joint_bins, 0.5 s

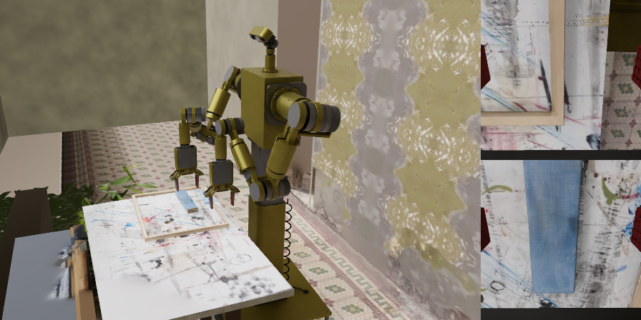R joints -60 107 -156 93 25 -118 -18, 358 -82 73, 0 0 -100, -99 -10 0, 83. L joints -99 -108 165 -112 -6 133 8, 247 107 56, 0 1 -100, -100 -3 0, 83. Torso joints 268. Base. Camera 674 1676 859, -29 -89 -34, -95 31 0

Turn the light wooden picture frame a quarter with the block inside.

126 126 128 125 126 133 127 206 128 128 127 131 128 125 128 144 128 128 128 128
